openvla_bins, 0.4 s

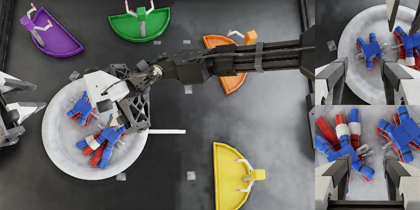R -117 26 749, -59 45 67, -38 -89 27, 37. L -239 -16 643, 59 -17 79, 55 80 -23, 37. Camera 802, 0 -28 -96

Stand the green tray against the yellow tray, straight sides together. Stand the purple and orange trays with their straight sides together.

144 99 122 129 132 133 149 114 99 135 130 130 121 149
